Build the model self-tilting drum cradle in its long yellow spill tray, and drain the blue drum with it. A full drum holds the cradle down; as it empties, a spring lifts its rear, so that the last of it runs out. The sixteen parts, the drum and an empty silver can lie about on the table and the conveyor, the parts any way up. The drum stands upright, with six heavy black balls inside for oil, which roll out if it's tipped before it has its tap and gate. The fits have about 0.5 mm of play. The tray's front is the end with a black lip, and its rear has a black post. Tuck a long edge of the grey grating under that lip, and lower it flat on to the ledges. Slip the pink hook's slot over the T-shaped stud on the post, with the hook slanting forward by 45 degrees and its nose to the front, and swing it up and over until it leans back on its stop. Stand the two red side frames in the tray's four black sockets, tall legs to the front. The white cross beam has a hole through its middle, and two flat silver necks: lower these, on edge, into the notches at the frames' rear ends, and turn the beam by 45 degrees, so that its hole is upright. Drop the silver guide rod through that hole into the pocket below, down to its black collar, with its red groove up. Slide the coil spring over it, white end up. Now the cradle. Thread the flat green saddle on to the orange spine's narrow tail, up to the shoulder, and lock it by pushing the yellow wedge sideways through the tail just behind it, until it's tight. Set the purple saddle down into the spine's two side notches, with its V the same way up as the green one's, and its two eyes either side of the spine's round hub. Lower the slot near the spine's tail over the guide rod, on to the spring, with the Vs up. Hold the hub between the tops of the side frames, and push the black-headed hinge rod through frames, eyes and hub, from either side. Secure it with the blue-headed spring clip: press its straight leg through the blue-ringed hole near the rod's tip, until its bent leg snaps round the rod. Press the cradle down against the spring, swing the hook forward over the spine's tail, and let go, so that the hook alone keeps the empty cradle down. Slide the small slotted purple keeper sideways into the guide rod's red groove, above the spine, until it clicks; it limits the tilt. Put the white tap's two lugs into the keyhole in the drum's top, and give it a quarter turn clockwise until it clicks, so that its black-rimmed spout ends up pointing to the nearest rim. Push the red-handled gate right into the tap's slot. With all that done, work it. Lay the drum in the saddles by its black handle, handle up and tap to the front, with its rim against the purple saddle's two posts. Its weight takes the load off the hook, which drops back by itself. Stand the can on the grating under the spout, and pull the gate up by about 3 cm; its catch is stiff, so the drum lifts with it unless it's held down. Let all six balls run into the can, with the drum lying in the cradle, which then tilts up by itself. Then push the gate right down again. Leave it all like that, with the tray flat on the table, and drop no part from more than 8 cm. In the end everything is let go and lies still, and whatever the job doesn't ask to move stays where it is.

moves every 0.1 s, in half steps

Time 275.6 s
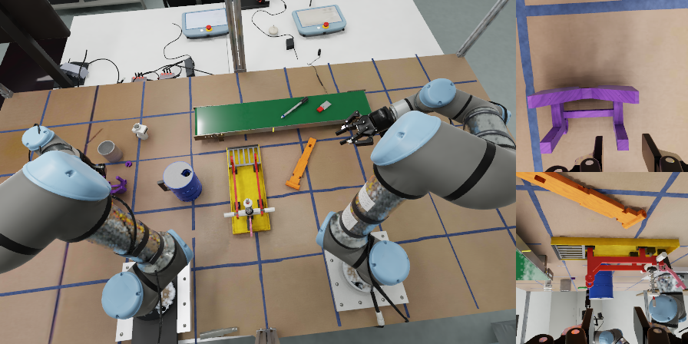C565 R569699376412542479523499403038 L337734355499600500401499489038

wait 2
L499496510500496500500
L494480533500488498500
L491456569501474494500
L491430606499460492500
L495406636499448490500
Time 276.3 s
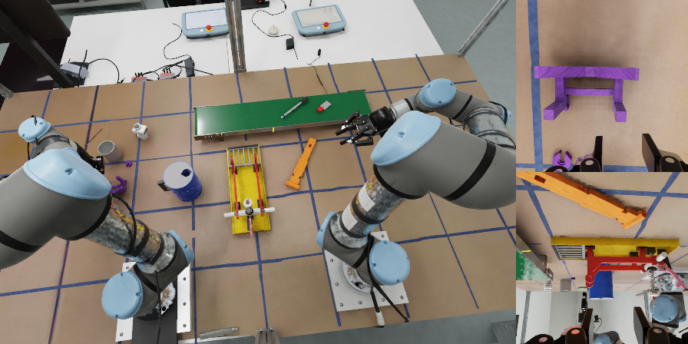C565 R569699376412542479523499403038 L336730362501600500402500480038

L503390654497440490500
L511384655497438490500
L519392637495444489500
L521414607497456492500
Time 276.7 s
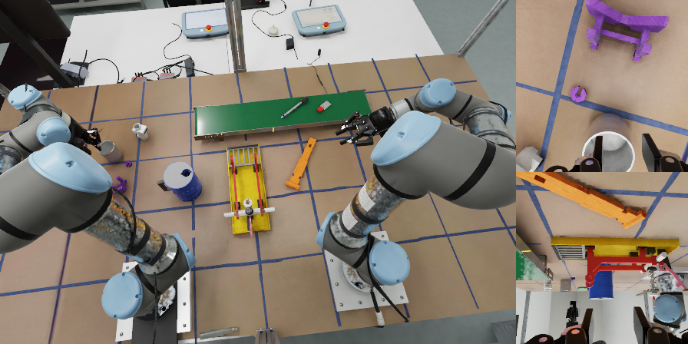C565 R569699376412542479523499403038 L337716380505600500410504457038

L517442571497470494500
L511466542499482496500
L505484521498490498500
L503494510
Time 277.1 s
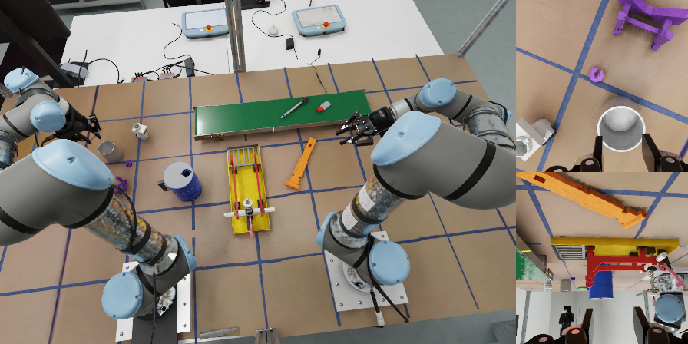C565 R569699376412542479523499403038 L338711387507600499415505448038

L501500504
hold
hold
hold
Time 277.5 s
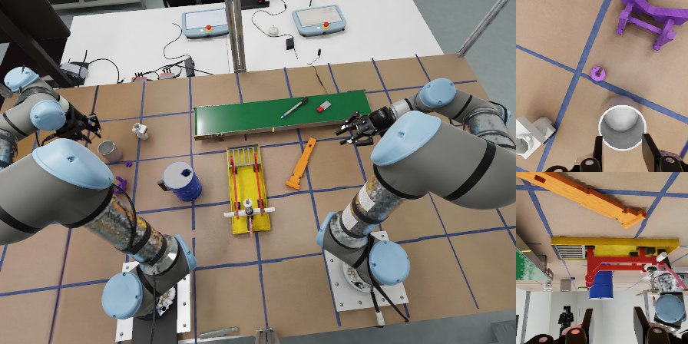C565 R569699376412542479523499403038 L339711387507600499415506448038

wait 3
L496500500500496500500
L490502499498488498500
L484504498499480496500
L476506499497470494500
L468508498497460494500
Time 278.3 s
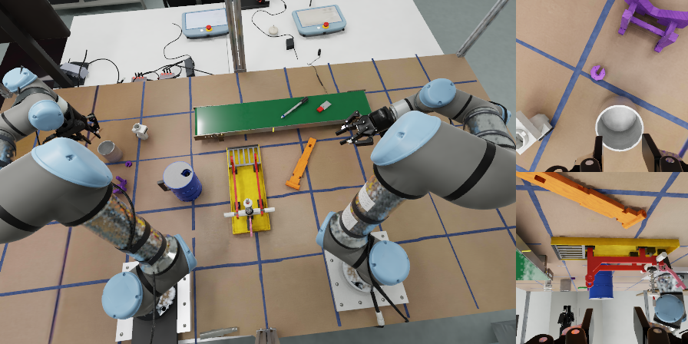C565 R569699376412542479523499403038 L337711387509600499419506442038

L462510499495450491500
L456514497493442491500
L450516496491434489500
L444516495490426487500
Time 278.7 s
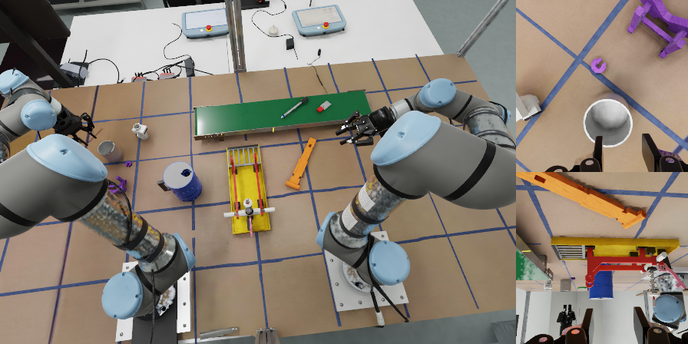C565 R569699376412542479523499403038 L332713387513599498435507425038

L440518495490418487500
L435520492488412486500
L431522489486408484500
L427522489484404484500
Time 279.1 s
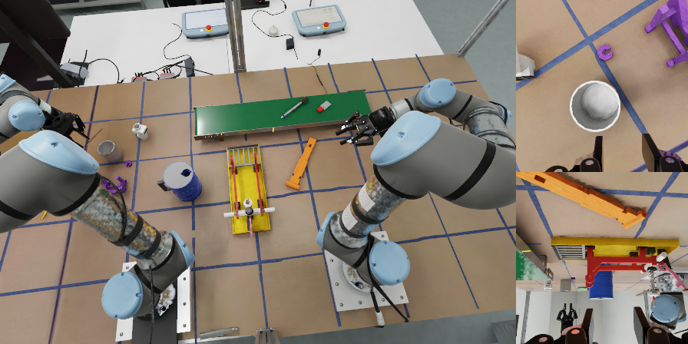C565 R569699376412542479523499403038 L325715386519598499466506406038

L425524487480400481500
L421524484478396481500
L420524482476392481500
L418526480474390481500
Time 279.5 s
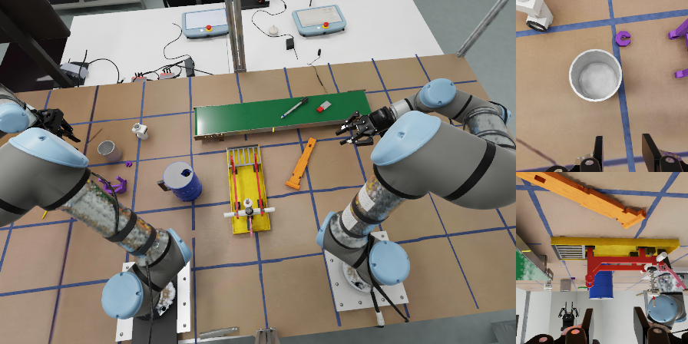C565 R569699376412542479523499403038 L316718384527596501508498400038

L418526478474390481500
L418526476472390480500
L417526473470390478500
L417526471470390478500
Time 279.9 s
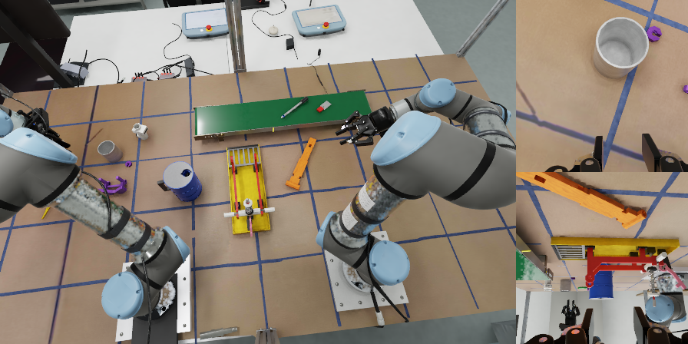C565 R569699376412542479523499403038 L306722381534594504551485415038

L419526472468392478500
L419526470468394478500
L423526468467396476500
L425524469467400476500
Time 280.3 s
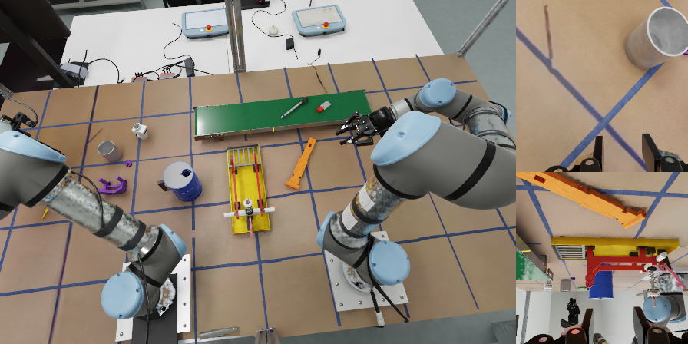C565 R569699376412542479523499403038 L296725378540591508580470448038

L428524467467404476500
L432522467468410478500
L433522470468414478500
L439520470470420478500
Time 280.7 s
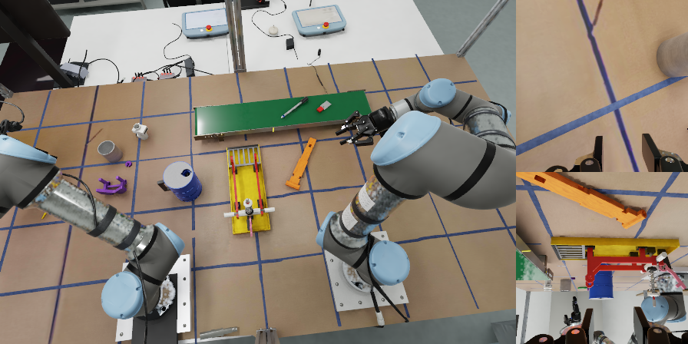C565 R569699376412542479523499403038 L289727375544589512589458481038

L443518471472426480500
L449516473474434481500
L455514474476440483500
L460512479480448483500
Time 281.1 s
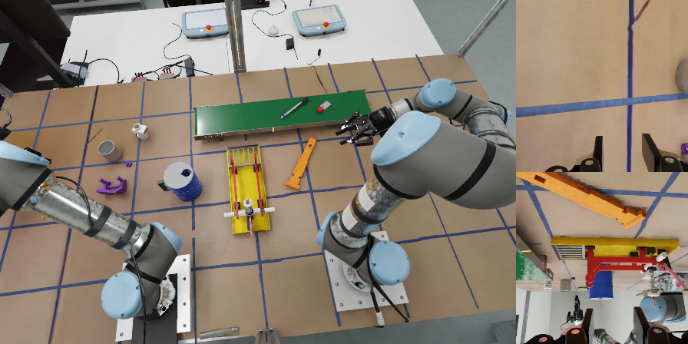C565 R569699376412542479523499403038 L282730371548586516585450516038

L466510482484456486500
L474508485487466490500
L479506489491476493500
L487504492495484495500
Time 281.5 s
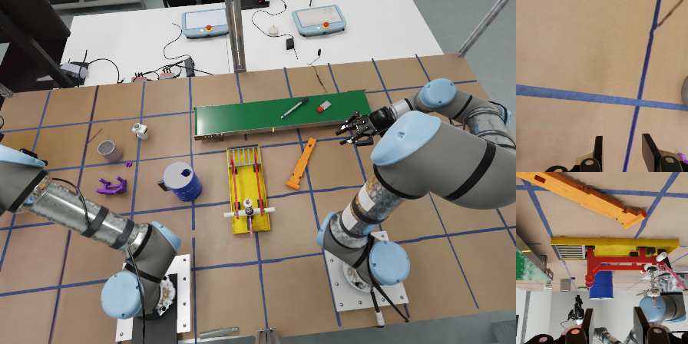C565 R569699376412542479523499403038 L279731369549585518579448532038

L493502495496492498500
L494500497
hold
hold
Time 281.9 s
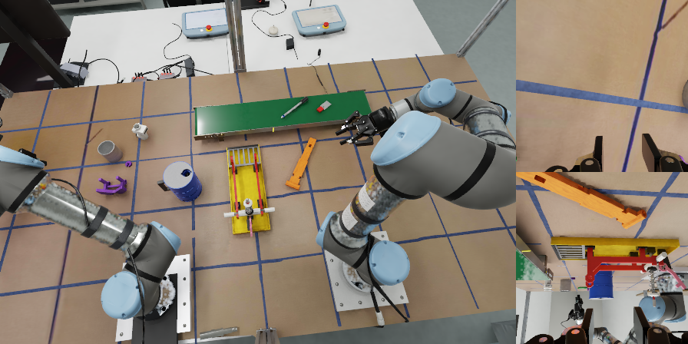C565 R569699376412542479523499403038 L278731369550585518578447534038

hold
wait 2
L498500498498498500500
L495502495496492498500
L485502490493482493500
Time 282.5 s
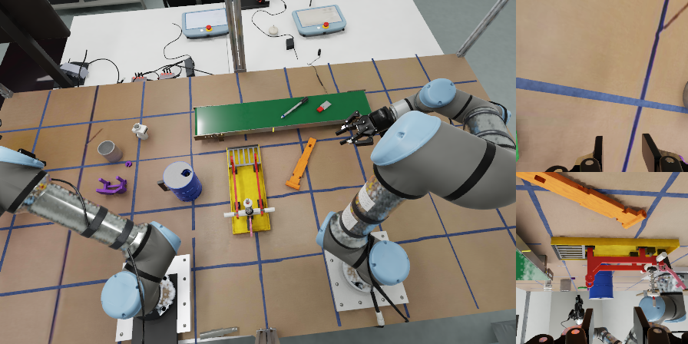C565 R569699376412542479523499403038 L278731368550585518577447536038

L474504485487470488500
L462504479480456485500
L453506472474444481500
L444506467469434476500
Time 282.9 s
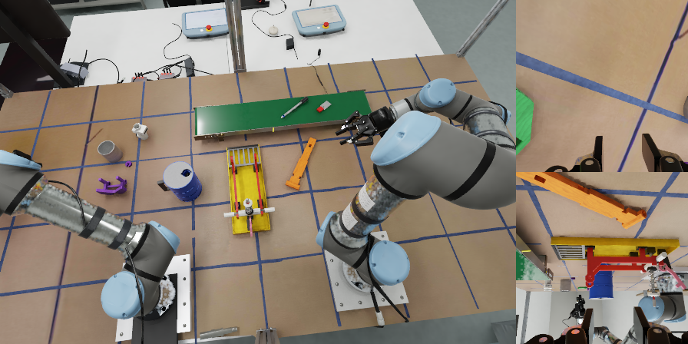C565 R569699376412542479523499403038 L273732366551584520567447552038

L436508460463426471500
L431508453460420469500
L426508448456414466500
L424508444454412464500
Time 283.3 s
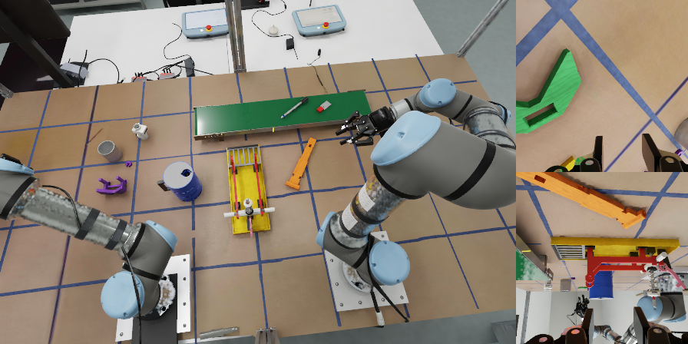C565 R569699376412542479523499403038 L265733360554581524539451578038

L423510440452410462500
L425510438451410460500
L427510437451412458500
L431510437453414458500
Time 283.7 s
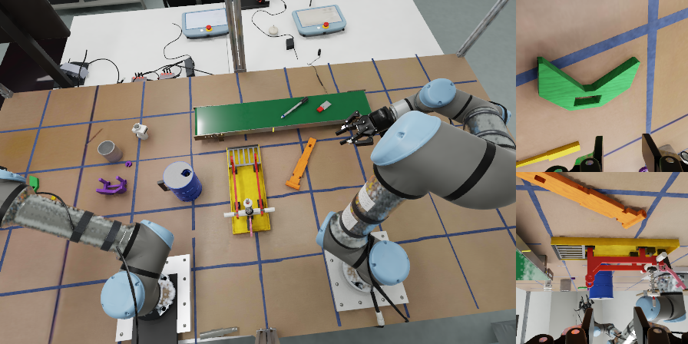C565 R569699376412542479523499403038 L256734353557577529499466594038

L437508440455420460500
L443508442458426463500
L450508447462436465500
L457506454467444470500
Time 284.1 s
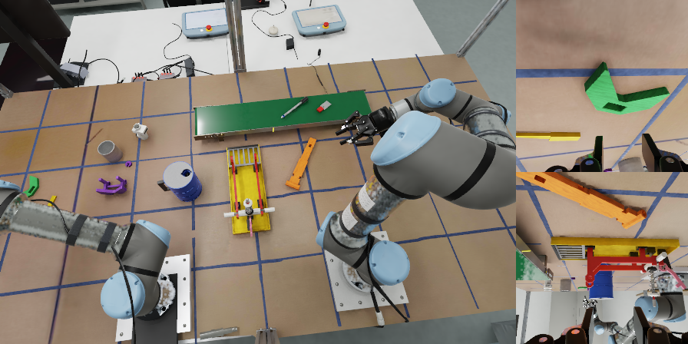C565 R569699376412542479523499403038 L249735346559573534465486593038

L466506464473456474500
L475504475482468482500
L484502484487480488500
L491502491493488493500
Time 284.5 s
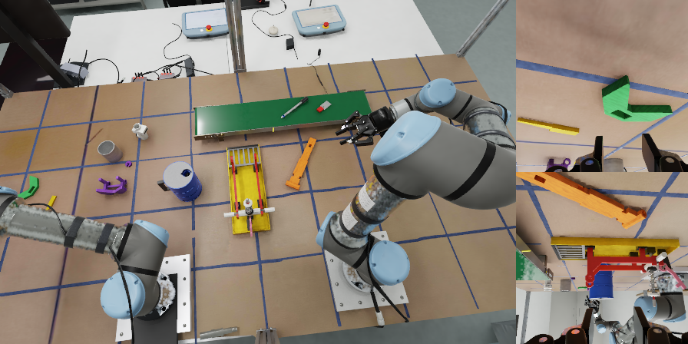C565 R569699376412542479523499403038 L246735342560571536451497587038

L497500496497494496500
hold
hold
hold
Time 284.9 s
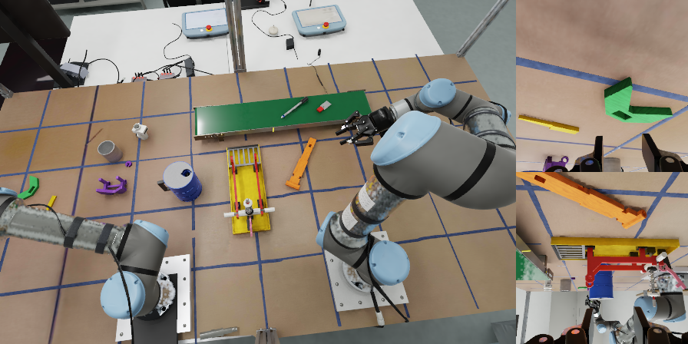C565 R569699376412542479523499403038 L245735342561571537449500586038

hold
hold
L503512504502500502520
L509522505502500502520
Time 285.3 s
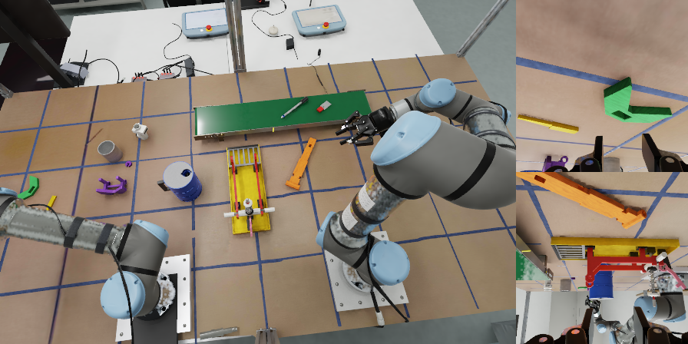C565 R569699376412542479523499403038 L245736342561570537449500586038

L513532508500500502520
L515532510500500502520
L515532510500500500509
L515530510
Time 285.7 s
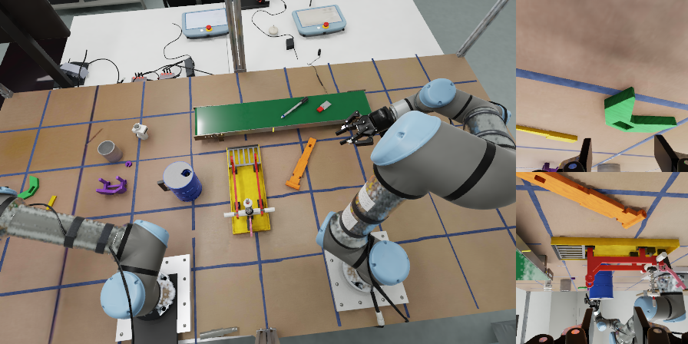C565 R569699376412542479523499403038 L247740343560571537448499586057

L515528510
L513524508
L513522508
L511520507
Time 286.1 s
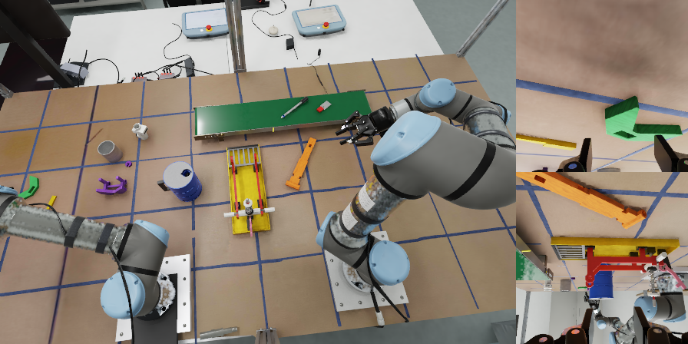C565 R569699376412542479523499403038 L248744343561570537448499586057

L509516507
L509514507
L509512507
L509510507
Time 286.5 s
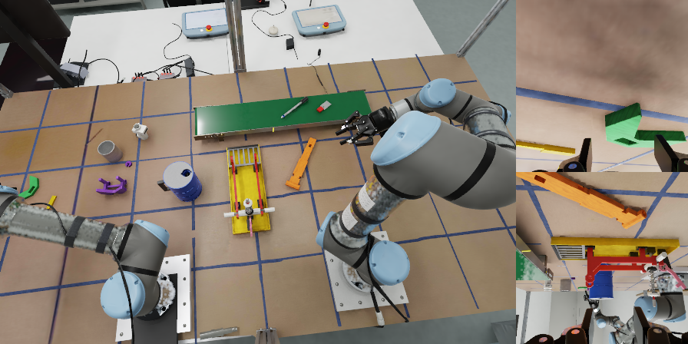C565 R569699376412542479523499403038 L249746344561570537448499586057

L509508505
L507508505
L507506505
L507506505
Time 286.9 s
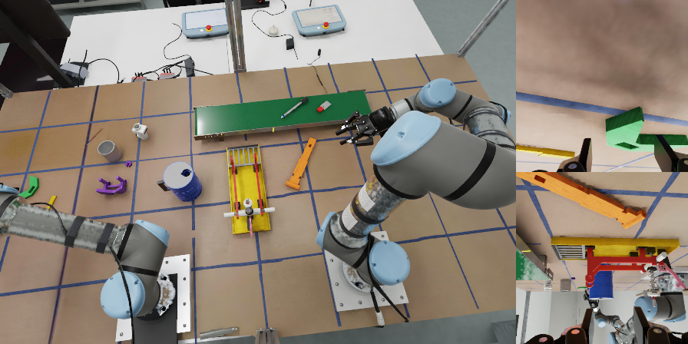C565 R569699376412542479523499403038 L250747344561570537448499586057

L505504505
L505502505
L505502505
L505502505
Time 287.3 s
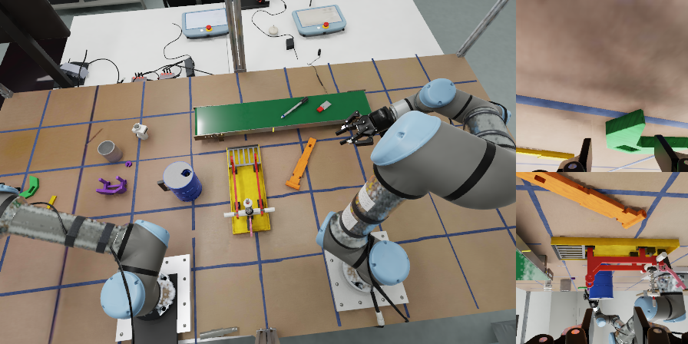C565 R569699376412542479523499403038 L251748345561570537448499586057

L505502505
L505504505
L505504505
L505504505
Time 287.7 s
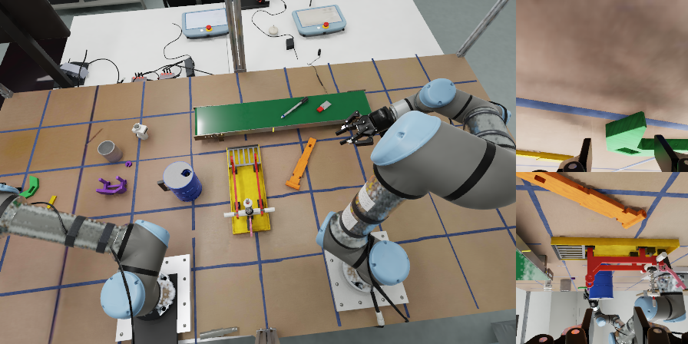C565 R569699376412542479523499403038 L251749345561570537448499586057

L505504505
L505502505
L505502505
L504500502
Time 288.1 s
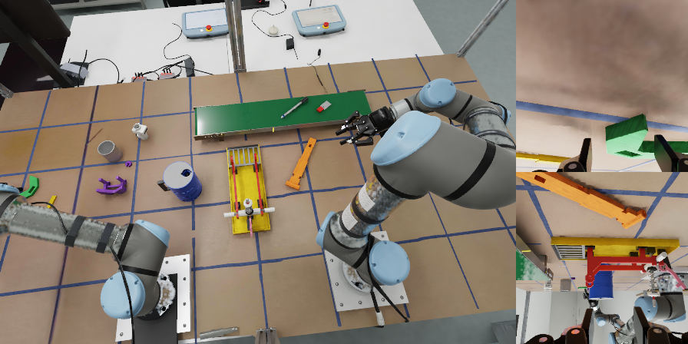C565 R569699376412542479523499403038 L252750345561570537448499586057

hold
hold
hold
hold
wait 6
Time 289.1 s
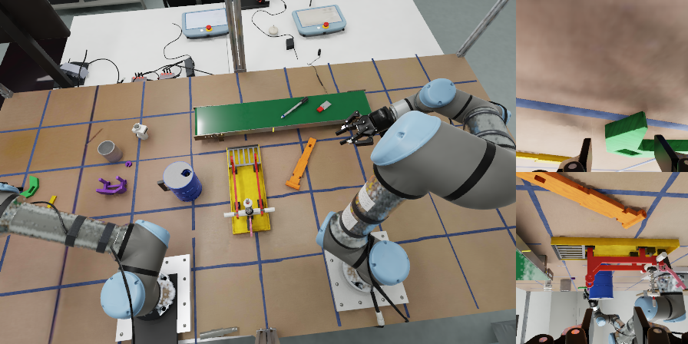C565 R569699376412542479523499403038 L252749346560571537448499586057

L500502500500500500460
L500502500500500500460
L500502500500500500460
hold
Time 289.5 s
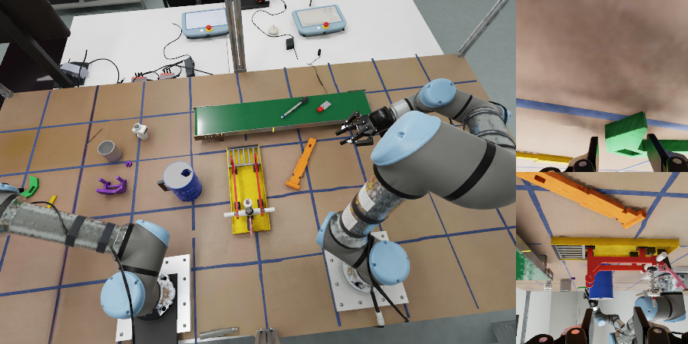C565 R569699376412542479523499403038 L252749346560571537448499586038

L500500500500500500460
L500500500500500500470
L500500500500500500470
L500500500500500500470
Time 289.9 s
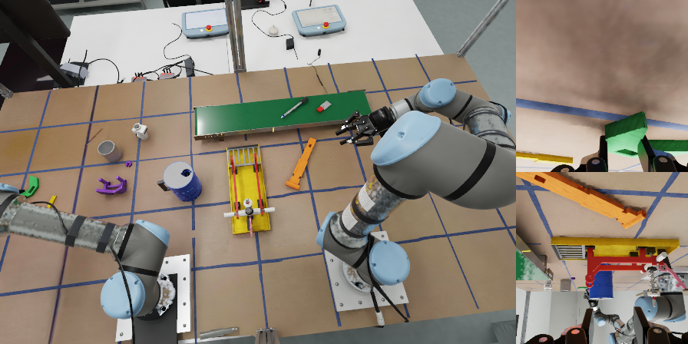C565 R569699376412542479523499403038 L252749346560571537448499586030

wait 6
L500488500
L500476500
L500464500
L500454500
L498448500
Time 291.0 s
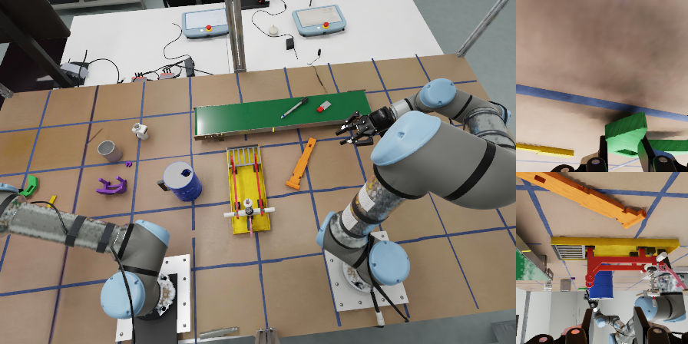C565 R569699376412542479523499403038 L252746346561570537448499586030

L498454500
L498464500
L498476500
L498484500
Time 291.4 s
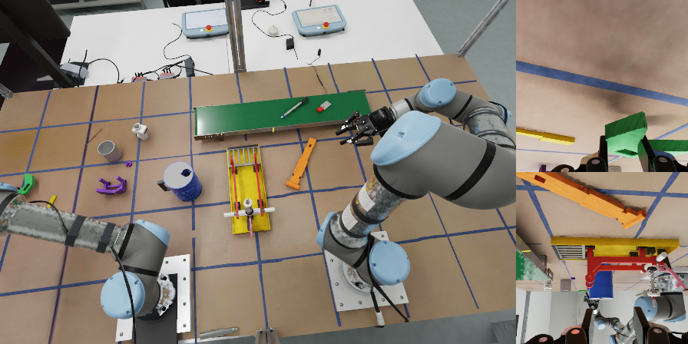C565 R569699376412542479523499403038 L252742346561570537448499586030

L498490500
L498494500
hold
hold
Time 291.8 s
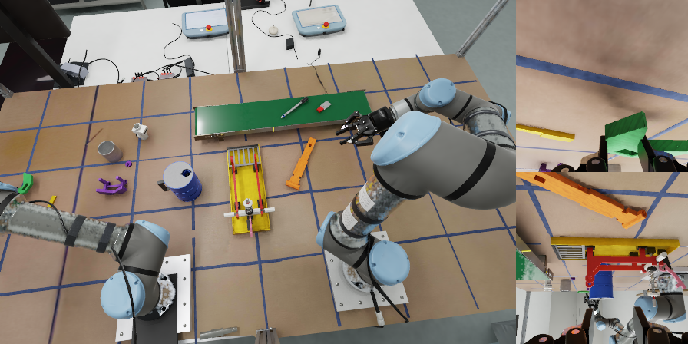C565 R569699376412542479523499403038 L252741346560571537448499586030

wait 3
R498504498
R491514493502494496500
R484530486503488490500
R473548476508478483500
R464568467511470475500
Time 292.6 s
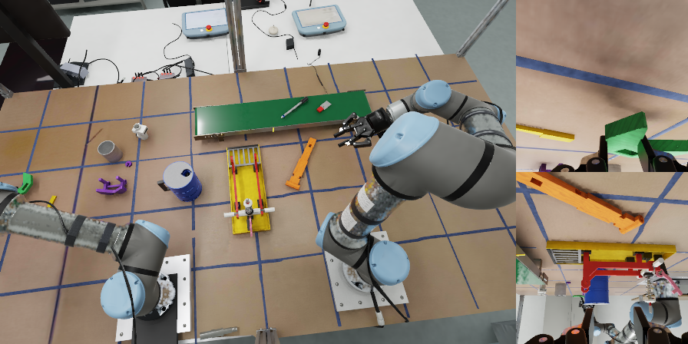C565 R567702375414546476527500404038 L252741346560571537448499586030

R457586460514462467500
R453600456519456460500
R451612454522450454500
R453620456527446449500
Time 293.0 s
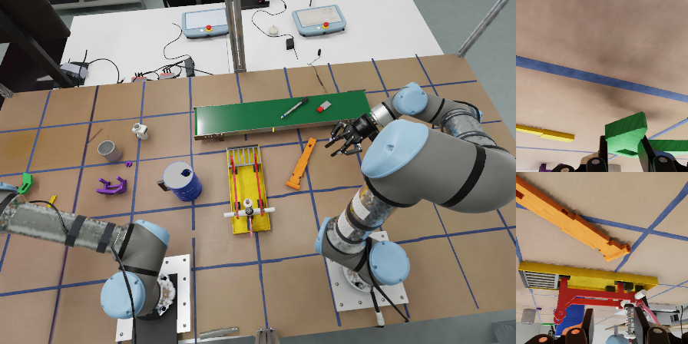C565 R562714370428560465544501410038 L252741346560571537448499586030

R455624460531444443500
R458624469538444440500
R461620477542444439500
R461610487548446437500
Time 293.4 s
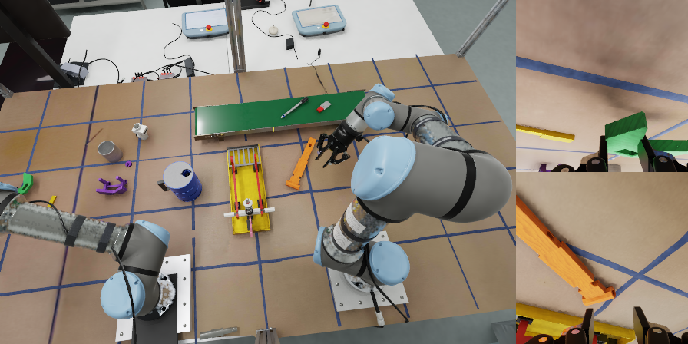C565 R557727366450577461562500421038 L252741346560571537448499586030

R462596497552448440500
R461580507556452442500
R458562515559456445500
R455542519561460449500
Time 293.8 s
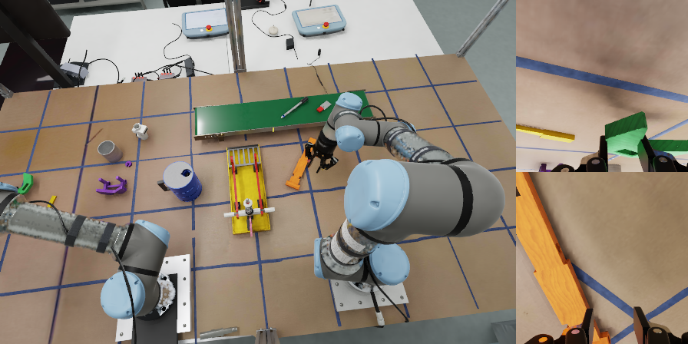C565 R552740366483595474579497438038 L252741346560571537448499586030

R453524520562464455500
R451508520562468459500
R451496518561474467500
R452486516556478473500
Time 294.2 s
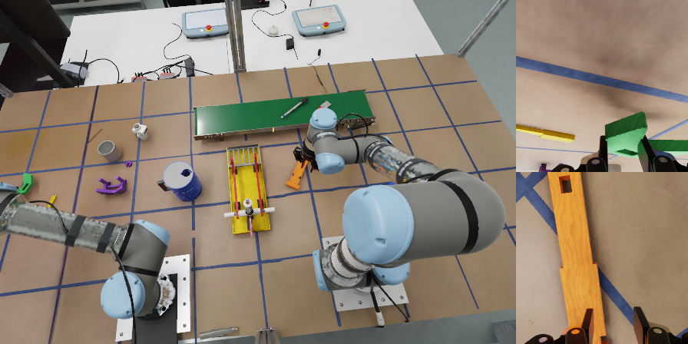C565 R547742368501600495586497448038 L252741346560571537448499586030

R454480512551482478500
R461476509544486483500
R467476506536490488500
R475480503525492491500
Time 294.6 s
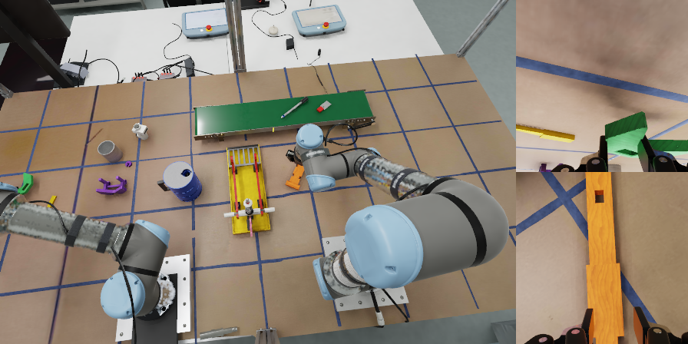C565 R541740369510598517589499455038 L252741346560571537448499586030

R484486500517496494500
R492492499510498497500
R496496500
hold
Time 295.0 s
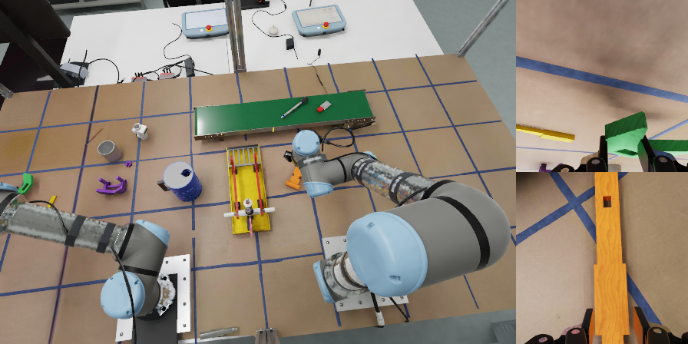C565 R540739369511597523590500456038 L252741346560571537448499586030

hold
hold
hold
hold
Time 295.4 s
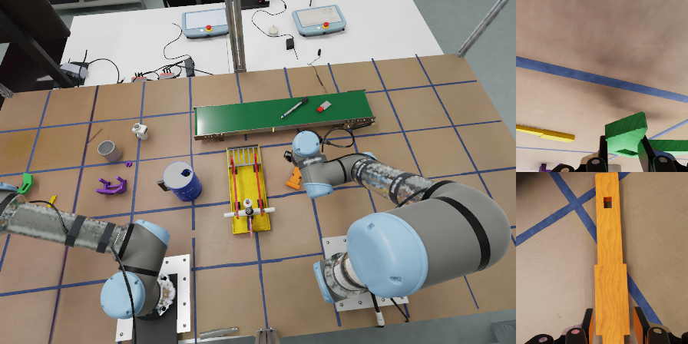C565 R540738369511597524590501456038 L252741346560571537448499586030

hold
hold
R501508504498500500528
R503516508498500500528
R506524513498500500528
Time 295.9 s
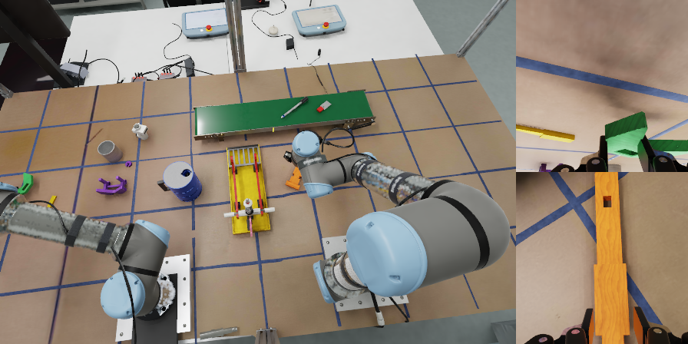C565 R540739369511597523590500456045 L252741346560571537448499586030

R506528517500500500528
R506524515500500500515
R506524515
R506524513
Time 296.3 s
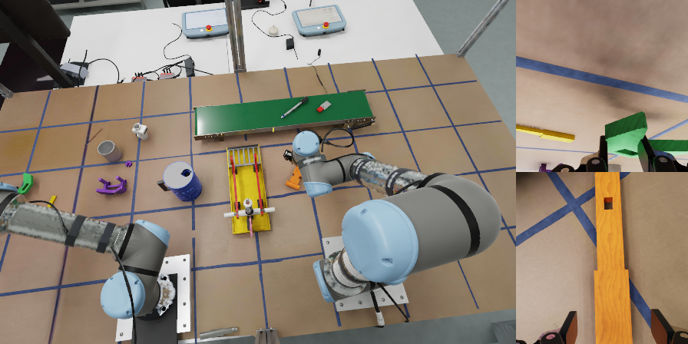C565 R541742371511597523590500456066 L252741346560571537448499586030

R507524511
R505524511
R505522509
R505522509
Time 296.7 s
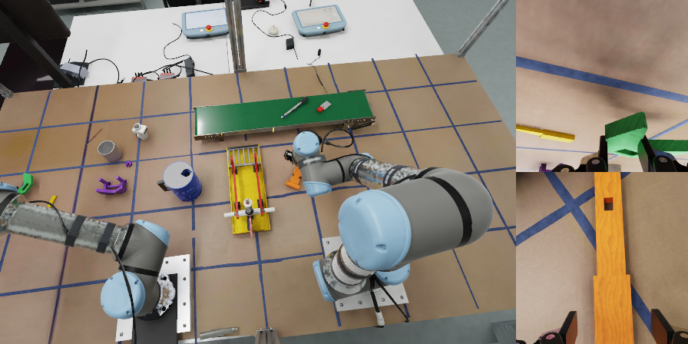C565 R541745373511597523590500456066 L252741346560571537448499586030

R505520509
R503518506
R503518506
R503516504
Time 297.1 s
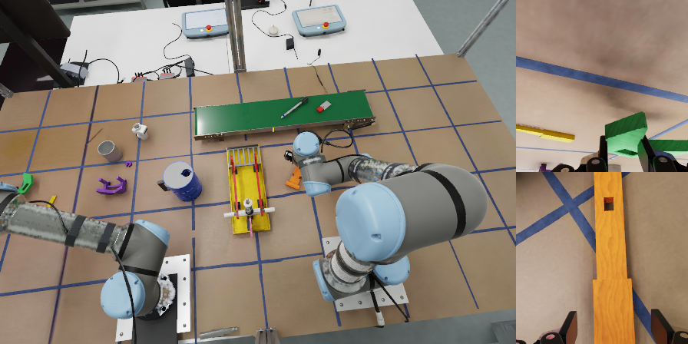C565 R542747374511597523590500456066 L252741346560571537448499586030

R503516504
R502514502
R502512502
R502510502
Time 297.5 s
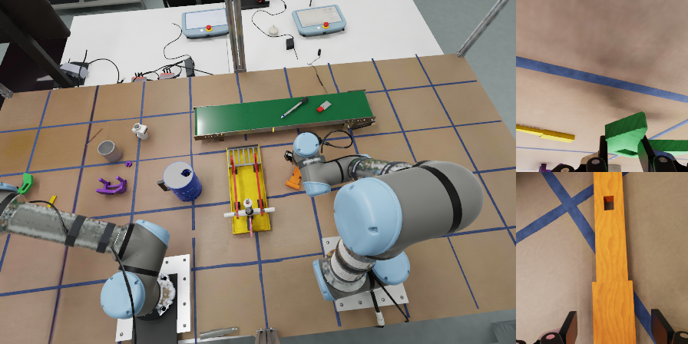C565 R542748374511597523590500456066 L252741346560571537448499586030

R502510502
R502510502
R502510502
R502510502
